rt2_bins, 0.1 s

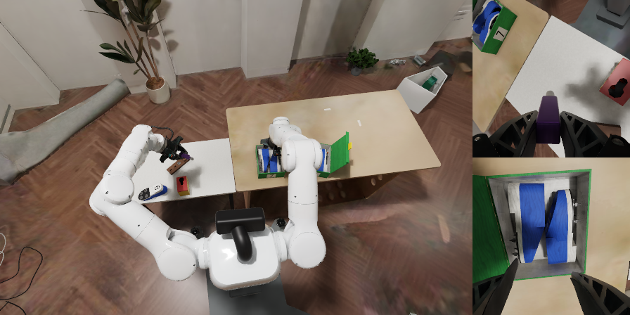R 540 -214 148, 21 1 -98, 12 99 3, 56. L 501 240 234, 13 -43 -89, -56 72 -42, 20. Camera -127 11 1316, 48 -2 -88, -8 -100 -2

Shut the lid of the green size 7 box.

0 125 117 140 127 136 114 77 128 128 128 128 128 128 255
